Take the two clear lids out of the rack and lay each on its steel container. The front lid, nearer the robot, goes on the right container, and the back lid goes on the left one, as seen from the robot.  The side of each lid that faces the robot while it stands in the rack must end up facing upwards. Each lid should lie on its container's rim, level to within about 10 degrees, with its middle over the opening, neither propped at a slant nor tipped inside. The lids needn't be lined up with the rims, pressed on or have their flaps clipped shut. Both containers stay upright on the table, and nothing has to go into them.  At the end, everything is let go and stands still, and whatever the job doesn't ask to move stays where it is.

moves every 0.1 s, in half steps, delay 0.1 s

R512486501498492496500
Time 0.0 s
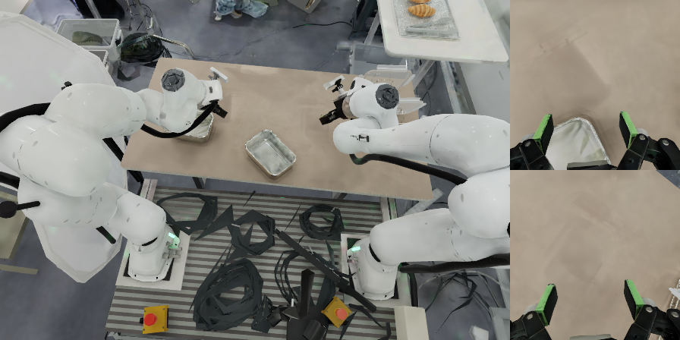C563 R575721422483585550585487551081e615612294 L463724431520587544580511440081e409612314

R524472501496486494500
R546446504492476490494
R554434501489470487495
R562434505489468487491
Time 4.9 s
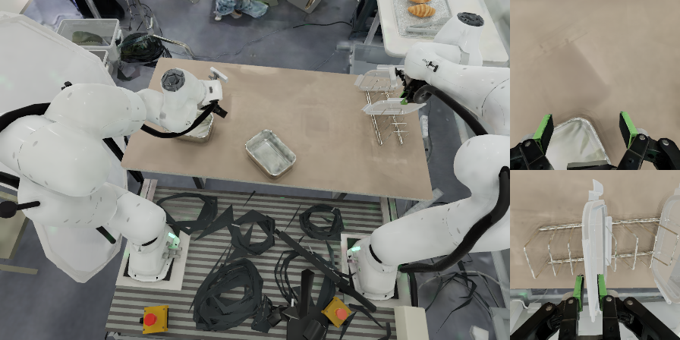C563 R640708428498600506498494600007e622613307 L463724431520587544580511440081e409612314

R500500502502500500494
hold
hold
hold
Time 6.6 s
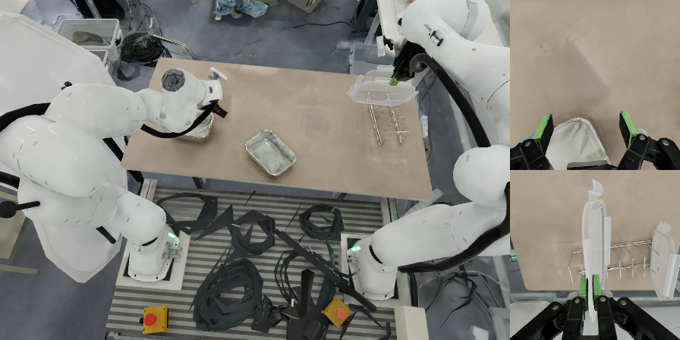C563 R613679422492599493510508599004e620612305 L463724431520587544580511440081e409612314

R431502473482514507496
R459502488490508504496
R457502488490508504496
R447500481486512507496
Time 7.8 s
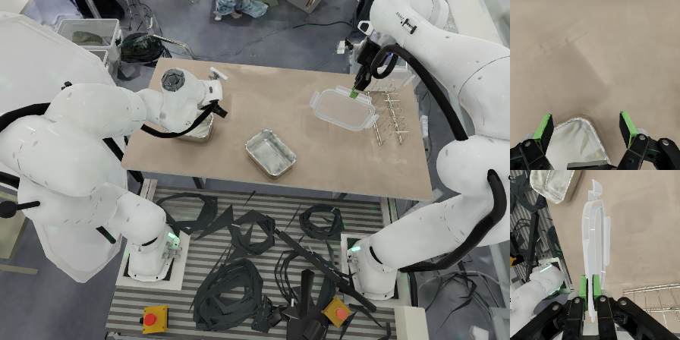C563 R581682410476592470529537588004e614613313 L463724431520587544580511440081e409612314

R425504476482514509496
R455502488490508504496
R459500486490508504496
R447504481484512507496
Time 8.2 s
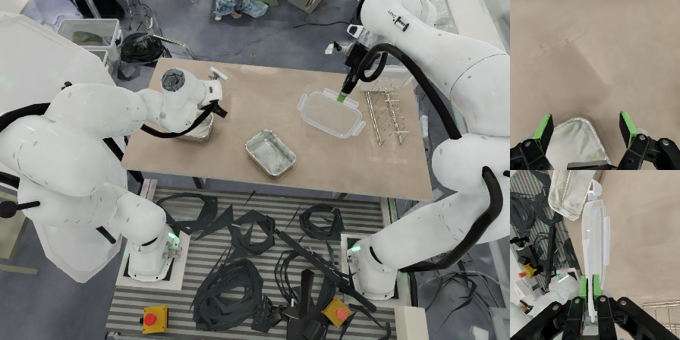C563 R570683406469588463534546582004e613613315 L463724431520587544580511440081e409612314

R425508476480514509496
R455506488490508504496
R459504486490508506496
R447506479486512507496
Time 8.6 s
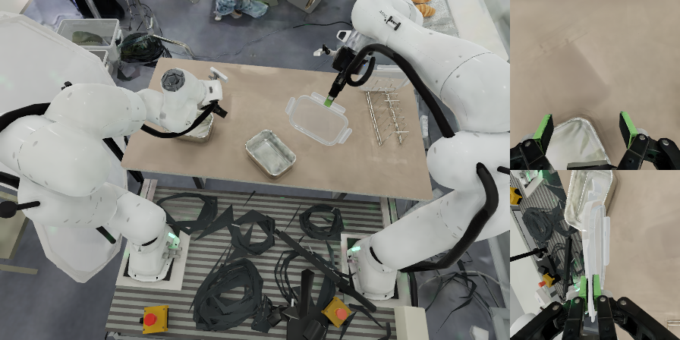C563 R559684402463583458538555574004e611614317 L463724431520587544580511440081e409612314

R427516474480514509496
R455510490490508504496
R459508490490508506496
R449510481486512507496
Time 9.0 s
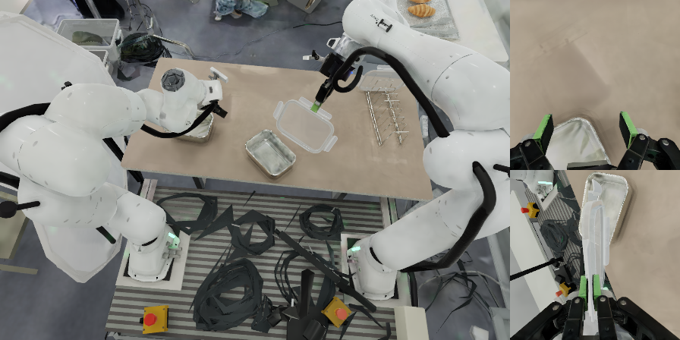C563 R549687398456576453541564565004e609614318 L463724431520587544580511440081e409612314

R429520474480514509496
R455514488490508504496
R459510490490508506496
R449512483486512507496
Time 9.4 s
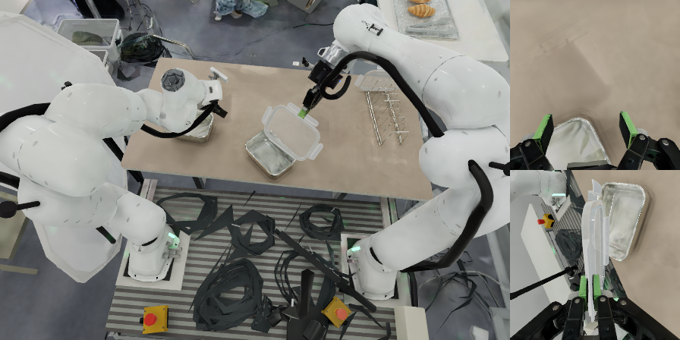C563 R539690395449570449542572556004e608614319 L463724431520587544580511440081e409612314

R435524477482514509496
R455518490490508504496
R468508494492508504496
R470506492492508504496
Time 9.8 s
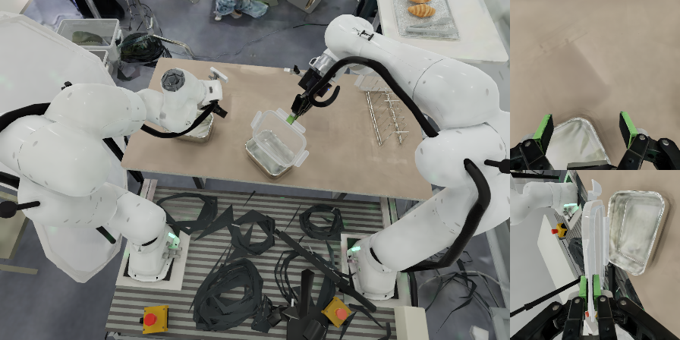C563 R529694391443563447543578546004e606615320 L463724431520587544580511440081e409612314

R465512488492506504496
R472512491494504504496
R478504497494504504496
R484504497496504502496
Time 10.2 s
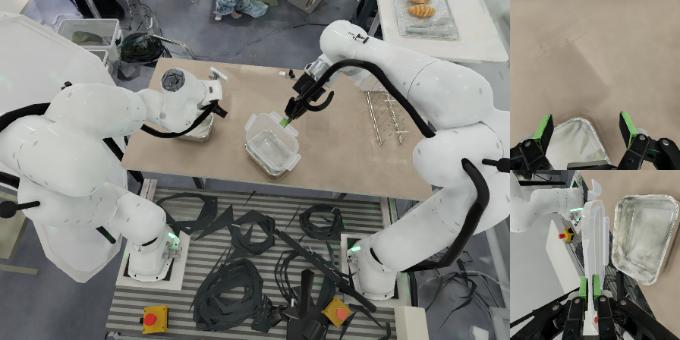C563 R524696389439558446543581540004e605615321 L463724431520587544580511440081e409612314

R484504497496504502496
R482502497
R484504497496504502496
R484504497
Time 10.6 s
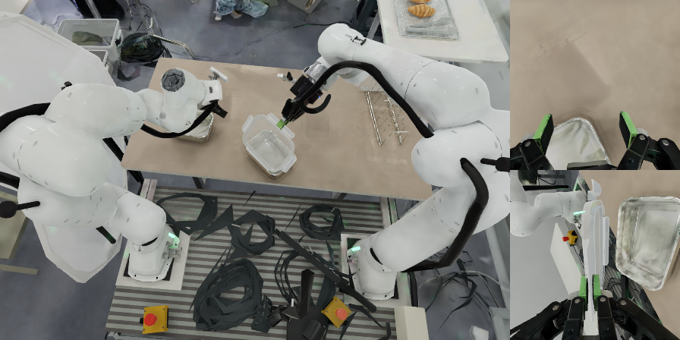C563 R521697388438557447543582537004e605615321 L463724431520587544580511440081e409612314

R490502498
R494500500
hold
hold
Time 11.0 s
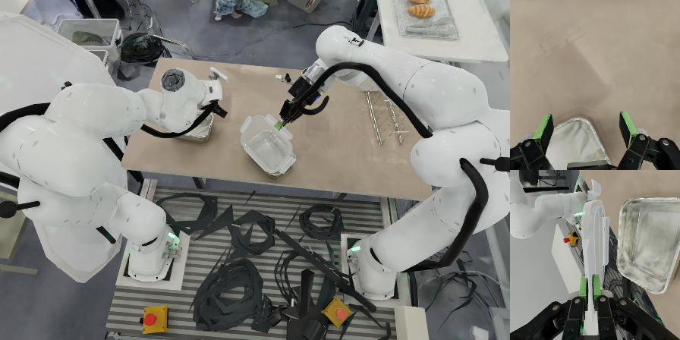C563 R520698388437557447543583537004e604615321 L463724431520587544580511440081e409612314

hold
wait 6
R500516500498502502496
R500534500
R502546504
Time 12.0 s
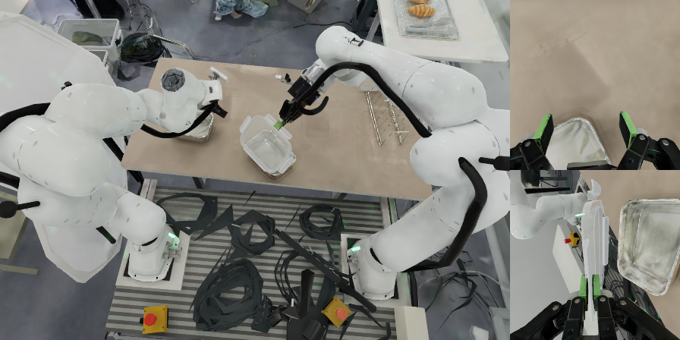C563 R520701388436555447542583535004e604616322 L463724431520587544580511440081e409612314

R504542508
R513534511
R519534515502502498496
R525534519509500490496
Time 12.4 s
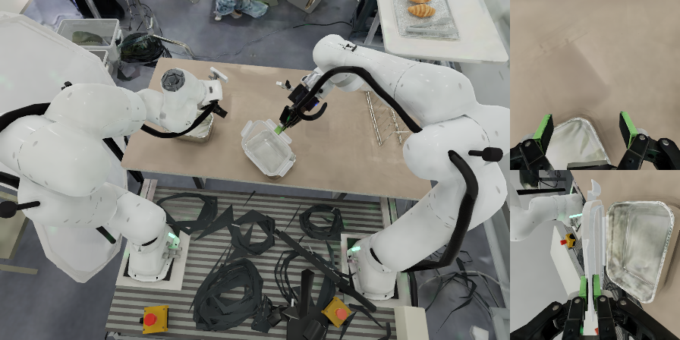C563 R522709391436556447543583535004e602617325 L463724431520587544580511440081e409612314

R527536521515500481496
R527538521519500475496
R529542519521500473497
R525546515523500473497
